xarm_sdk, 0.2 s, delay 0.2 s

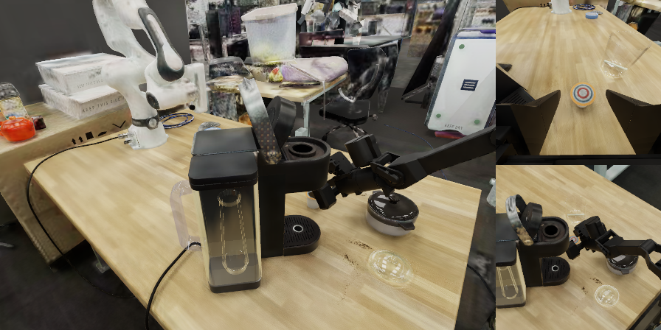R 637 41 76, 81 5 -58, 6 -100 0, 72. Camera 255 582 536, 69 -51 -50, -62 -79 -5
arm.set_servo_cartesian([636.8, 40.9, 75.6, -179.8, -54.2, 3.2])
arm.set_gripper_position(713)

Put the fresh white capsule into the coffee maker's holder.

arm.set_servo_cartesian([645.8, 41.0, 64.9, -179.4, -54.1, 2.7])
arm.set_gripper_position(716)
